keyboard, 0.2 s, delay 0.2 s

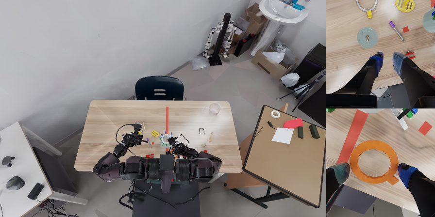R 88 1276 395, -8 98 17, 87 -1 49, 72. L -162 1153 460, 13 91 40, 96 -1 -29, 14. Camera 1337, 0 86 51, 100 0 0

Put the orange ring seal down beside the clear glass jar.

R> a7 f3 s4 e1 x40 L> x1
